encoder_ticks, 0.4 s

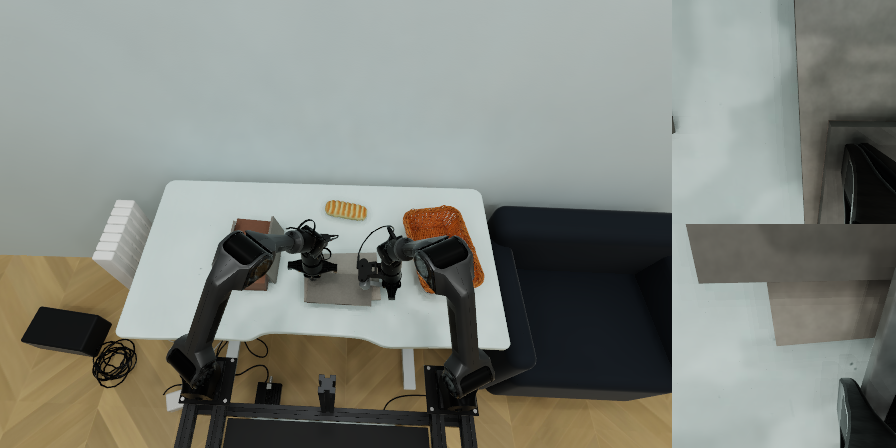R joints 26 126 -61 -9 34 -55, 297 -178 40, -3 -15 -99, 100 -3 -3, 14. L joints -37 131 -77 2 41 -40, 310 65 57, 0 1 -100, -1 -100 -1, 0. Camera -159 -10 1138, 52 1 -85, 4 -100 1
2341,3484,1356,1942,2440,1426,14,1629,3541,1172,2072,2517,1592,0

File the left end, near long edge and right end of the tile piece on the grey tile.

2332,3530,1257,1922,2514,1411,7,1628,3544,1172,2071,2513,1595,0
